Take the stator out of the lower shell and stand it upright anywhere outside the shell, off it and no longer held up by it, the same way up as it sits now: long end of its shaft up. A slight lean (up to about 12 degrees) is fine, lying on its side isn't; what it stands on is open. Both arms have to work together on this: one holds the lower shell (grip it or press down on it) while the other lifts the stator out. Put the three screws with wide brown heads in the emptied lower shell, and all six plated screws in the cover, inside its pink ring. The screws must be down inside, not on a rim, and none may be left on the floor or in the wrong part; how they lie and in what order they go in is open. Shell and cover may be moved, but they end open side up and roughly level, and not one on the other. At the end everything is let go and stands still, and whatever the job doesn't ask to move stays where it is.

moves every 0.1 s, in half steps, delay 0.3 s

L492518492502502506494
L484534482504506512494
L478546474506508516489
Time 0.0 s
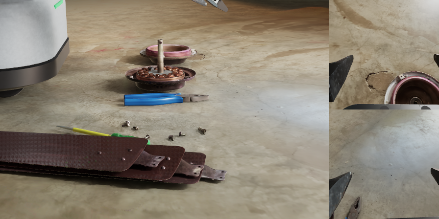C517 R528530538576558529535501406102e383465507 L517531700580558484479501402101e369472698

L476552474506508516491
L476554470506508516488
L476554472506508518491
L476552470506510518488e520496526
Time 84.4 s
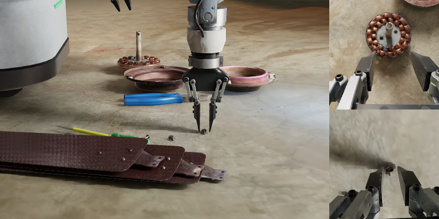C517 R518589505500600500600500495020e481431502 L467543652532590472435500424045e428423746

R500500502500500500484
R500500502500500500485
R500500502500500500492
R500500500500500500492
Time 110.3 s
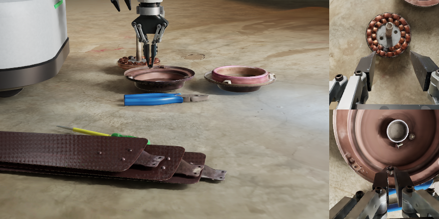C517 R489573586500600500599500483009e497429526 L467543652532590472435500424045e428423746

R508518498
R504522498e511496534
R500522498e513492540
R506516494
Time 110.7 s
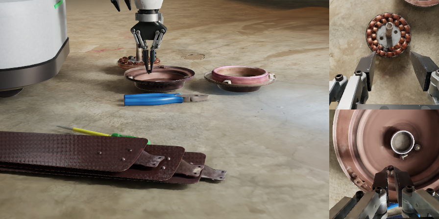C517 R488578590501600500598499482009e499431535 L467543652532590472435500424045e428423746

R506516492
R502516496
R498518498e504502522
R500512498e506498522
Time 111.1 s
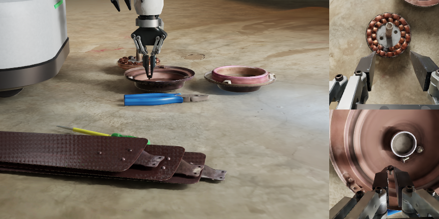C517 R488581590501600500598499482009e500431540 L467543652532590472435500424045e428423746

R502504496
R506502496
R504502498
hold
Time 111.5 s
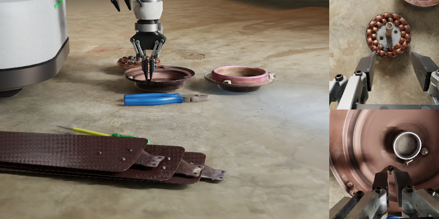C517 R487584590500600500598500482009e500432543 L467543652532590472435500424045e428423746

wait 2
R500498498500502500514
R500498500500500500509
R500474500500498500506
R502448500
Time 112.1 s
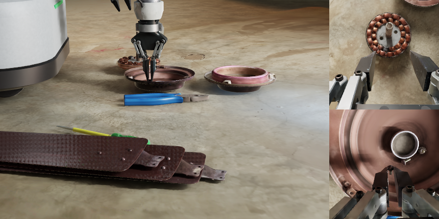C517 R488584590500600500598499482010e501431543 L467543652532590472435500424045e428423746

R502440478500496500500
R501442462
R497468438500496502500e506448476
R497490432500494502500e502462482
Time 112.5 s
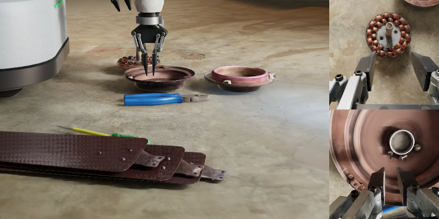C517 R488578589501600500598499483017e502427541 L467543652532590472435500424045e428423746

R501500422
R503502426498496500500
R503502426
R501502428500496500500
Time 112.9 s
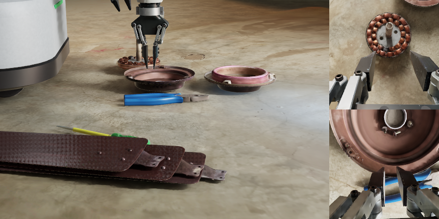C517 R489572578500600500599500486017e502417535 L467543652532590472435500424045e428423746

R501504426
R501504426498498500500
R503504426498496500500
R507504426
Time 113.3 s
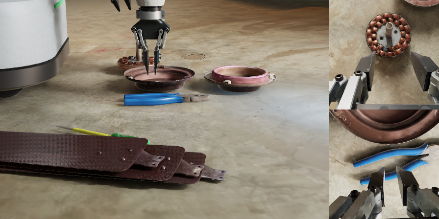C517 R490573564501600500599499490017e501414529 L467543652532590472435500424045e428423746

R507504424500498500500
R505506424500496500500e481494458
R505506424e479496456
R505506426498498500500
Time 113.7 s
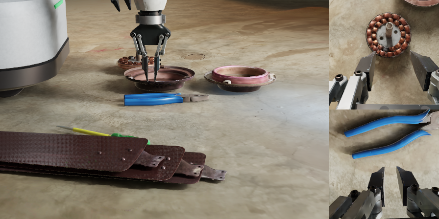C517 R490574549500600500600500492017e499412523 L467543652532590472435500424045e428423746

R505504426
R507504424500496500500
R507504424
R507506422498498498500e477500464
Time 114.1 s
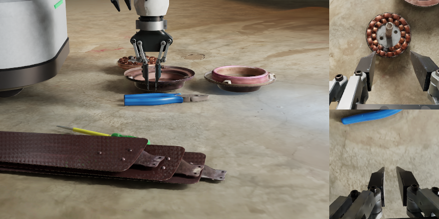C517 R491575535500600500600500495017e495411515 L467543652532590472435500424045e428423746

R507506424498496498500e477502464
R503506426
R503506426498496500500
R503506424
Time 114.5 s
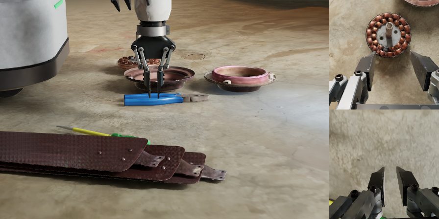C517 R492576520500600500600500499017e492410510 L467543652532590472435500424045e428423746

R503506424500496500500
R503506422e474508468
R503506420498498500500e472510468
R507506428498498500500
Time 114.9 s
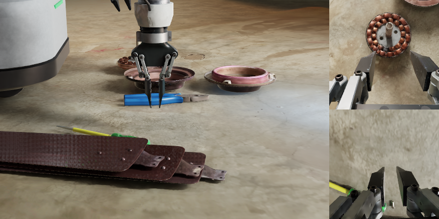C517 R493577506501600500600499502017e489411505 L467543652532590472435500424045e428423746

R509504458
R505508462
R499512462500498500500
R499512456
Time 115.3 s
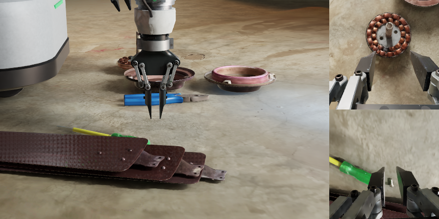C517 R494578493500600500600500504017e485413501 L467543652532590472435500424045e428423746

R500508468
R500510476500498500500
R500512482
R500512484
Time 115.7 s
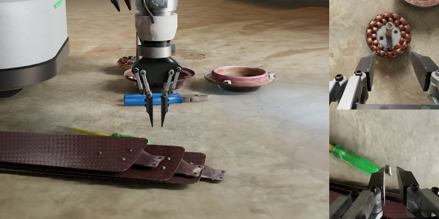C517 R494580486500600500600500505017e483415500 L467543652532590472435500424045e428423746

R502512488
R502512490
R502510490500498500500
R502510490e490510494
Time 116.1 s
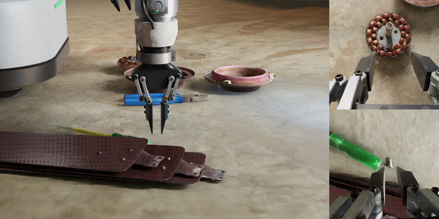C517 R494582482500600500600500506017e483418500 L467543652532590472435500424045e428423746

R500506494e492506492
hold
hold
hold
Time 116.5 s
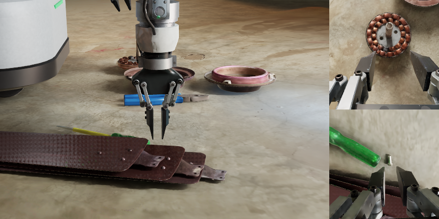C517 R494584480500600500600500508017e482421499 L467543652532590472435500424045e428423746

R500510500498492498500
R500516500498486500500
R500518502500486500500
R504514500500486500500
R500514498500488500500
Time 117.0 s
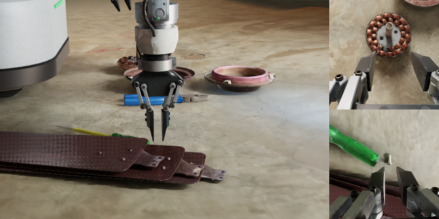C517 R494585480501600500599499511017e482422499 L467543652532590472435500424045e428423746

R502512500500494500500
R500512500
R502508502
R502504504
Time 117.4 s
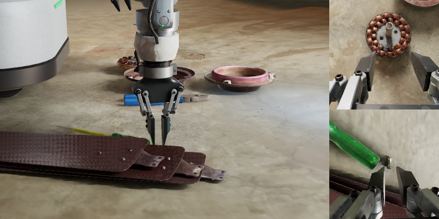C517 R495588480501600500598499519017e482425501 L467543652532590472435500424045e428423746

hold
hold
R502502504500500500483
R502500502500500500483
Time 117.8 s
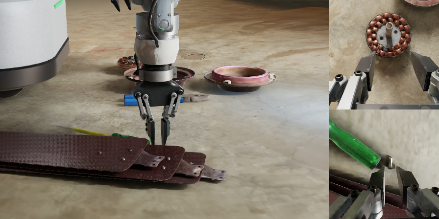C517 R495589480500600499598500520017e482426502 L467543652532590472435500424045e428423746

R500500500500500500491
R500500500500500500494
R500500500500500500494
R500500500500500500494
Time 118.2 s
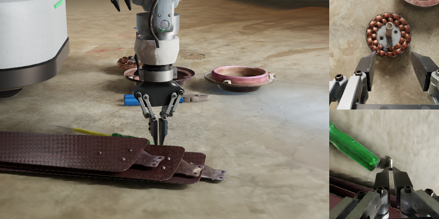C517 R495589480500600499598500520007e483426502 L467543652532590472435500424045e428423746

R504476506500502500494
R508452512502504498494
R519442536502506498494
R525444556500508498494
R533454571502506498494
R529462566504506498494e500458494
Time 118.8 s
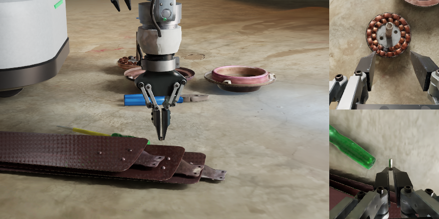C517 R496583482501600500598499518007e483420501 L467543652532590472435500424045e428423746

R529474562502506498494e500472496
R533480567502506498494
R533490571502506498494
R535496571502506498494
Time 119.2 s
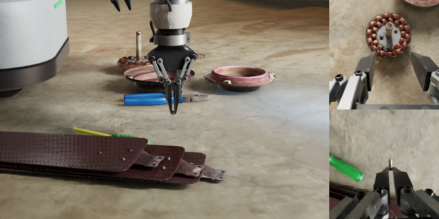C517 R503575494503600500599497513007e485410501 L467543652532590472435500424045e428423746

R533498569502504498494
R535498567502504498494
R535500567502506498494e508508512
R535500567e508510512
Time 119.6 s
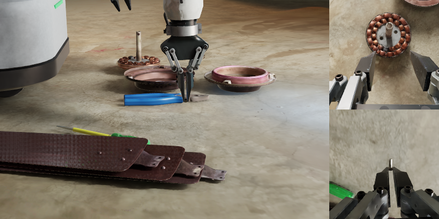C517 R509573507504600501600496508007e487409503 L467543652532590472435500424045e428423746

R533500567502506498494
R535500567502506498494
R535500567500506498494
R535500565500506498494
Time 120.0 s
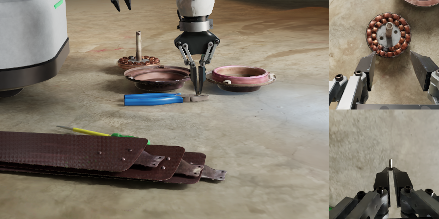C517 R517573520505600502600495504007e490410507 L467543652532590472435500424045e428423746

R535500565502504498494
R535502563500504498494
R535502563500506498494e508520518
R535500567502506498494e506520516
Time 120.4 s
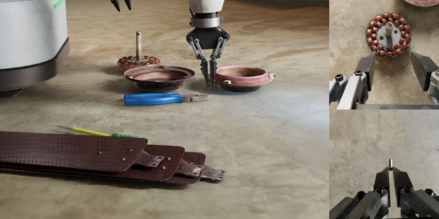C517 R524573533507600502600493499007e493412512 L467543652532590472435500424045e428423746

R535500565502506496494
R537500565500506496494
R537500565500506498494
R537500565502506498494
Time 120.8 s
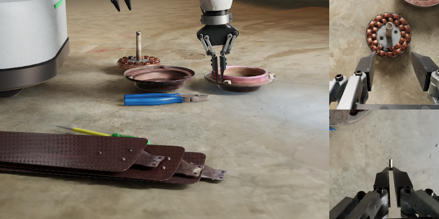C517 R531573546508600502600492495007e496415517 L467543652532590472435500424045e428423746

R537500563502506498494
R535500561500506498494
R537500563500506496494
R537500565
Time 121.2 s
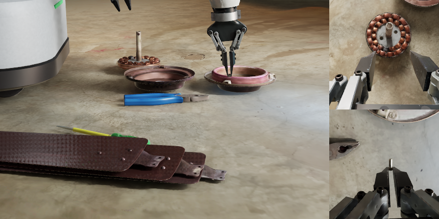C517 R538573559510599503599491490007e499418525 L467543652532590472435500424045e428423746

R537502563500506498494
R539500563500508498494
R537500563502506496494
R535502559502506496494
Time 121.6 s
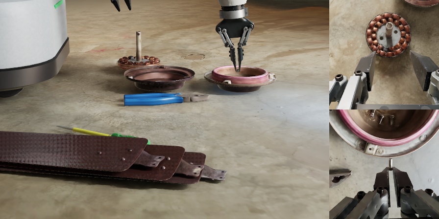C517 R545573572511599503598489486007e501422533 L467543652532590472435500424045e428423746

R521504534
R516518522
R514530516
R512532520
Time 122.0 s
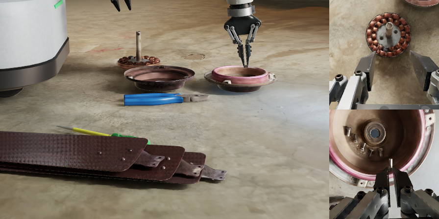C517 R551573585513599503598488482007e502426542 L467543652532590472435500424045e428423746

R512520512
R508518502
R504518498
R500520498
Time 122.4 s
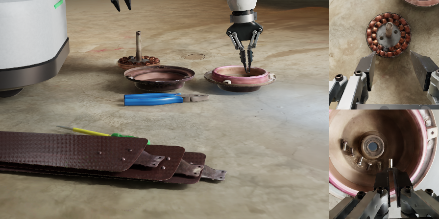C517 R553578589513599503598488482007e501432548 L467543652532590472435500424045e428423746

R500516498
R502516498e490522500
R500516500e490524500
R498516500
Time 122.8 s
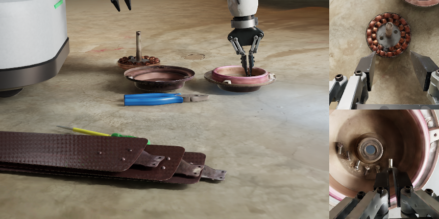C517 R554581589513599503597488481007e500435550 L467543652532590472435500424045e428423746

R502510496
hold
hold
hold
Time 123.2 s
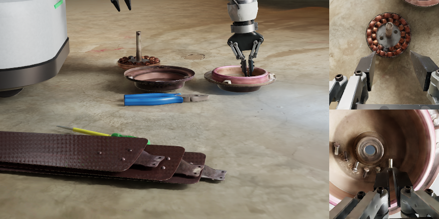C517 R554584588513599503597488481007e499439550 L467543652532590472435500424045e428423746

hold
R498500502500500500514
R498498502500502500511
R498474500500498502508
R500450498498496504500
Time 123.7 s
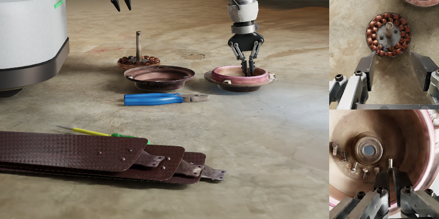C517 R554584589513599503597487481008e499439550 L467543652532590472435500424045e428423746

R492424494498494504500
R474414496498492506500
R450434495498492506510
R438454497498492506510
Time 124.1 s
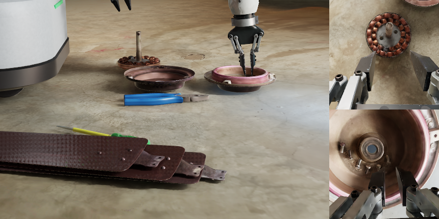C517 R554578589511599503598489483016e500433548 L467543652532590472435500424045e428423746

R428466493498492508513
R434464493498492506508
R438464493498494504511
R436466493498494506508
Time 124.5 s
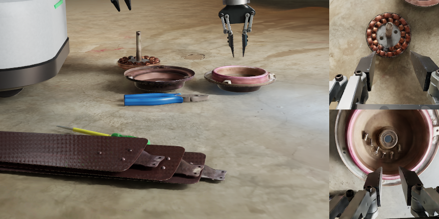C517 R545566588507600502599493488025e503421540 L467543652532590472435500424045e428423746

R458480495500496504505
R468482496500496502508e506460510
R466480491498496502507e508454516
R468478492496494502505
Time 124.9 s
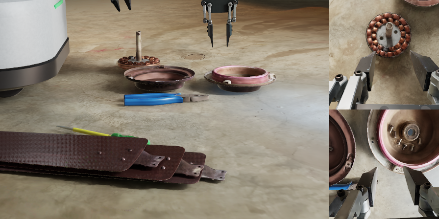C517 R533559587504600501600496493037e503413535 L467543652532590472435500424045e428423746

R474486496
R478488494500498502506
R482490492500500502506e506468518
R486490494e508466528
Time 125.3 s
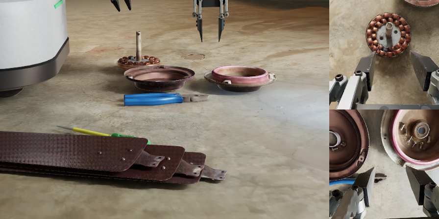C517 R527556586503600500600497496044e504407536 L467543652532590472435500424045e428423746

R490490494498496500500
R488492494
R486492496
R488492496498500502500e504480516
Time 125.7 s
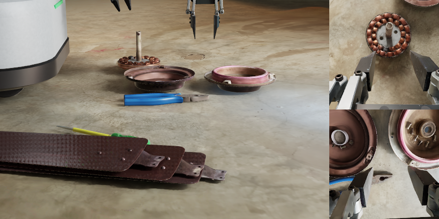C517 R523554586501600501600499496049e504402538 L467543652532590472435500424045e428423746

R494494494e504482518
R500496496
hold
hold
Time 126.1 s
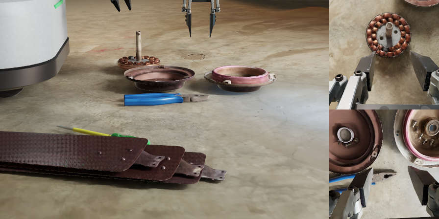C517 R521553585500600500600500497049e504400539 L467543652532590472435500424045e428423746

hold
hold
hold
hold
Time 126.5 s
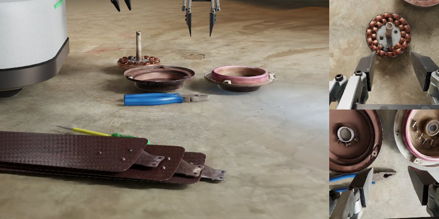C517 R521552585500600500600500497049e505399540 L467543652532590472435500424045e428423746

hold
hold
hold
hold
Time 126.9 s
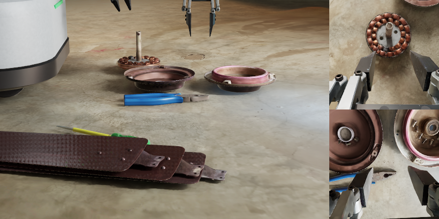C517 R521552585500600500600500497049e505399540 L467543652532590472435500424045e428423746

hold
hold
hold
hold
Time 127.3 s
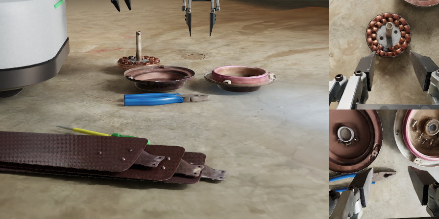C517 R521552585500600500600500497049e505399540 L467543652532590472435500424045e428423746

done
